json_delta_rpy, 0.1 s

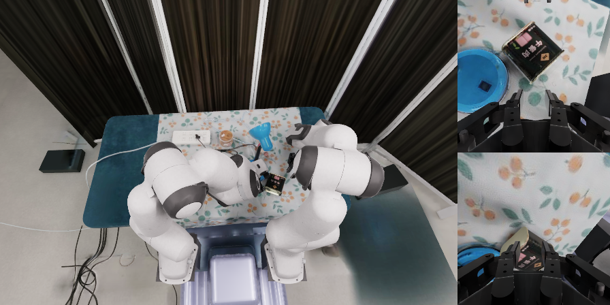R 344 -310 98, -27 32 -91, -91 -38 14, 32. L 278 -144 94, 8 -40 -91, -92 -39 9, 32. Camera -193 7 1229, 50 0 -86, 0 -100 0

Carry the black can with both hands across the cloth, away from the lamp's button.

{"right": {"position": {"x": -0.2, "y": -0.1, "z": -0.3}}, "left": {"position": {"x": -0.2, "y": -0.4, "z": -0.3}, "rotation": {"roll": -0.1, "pitch": -0.1, "yaw": 0.2}}}
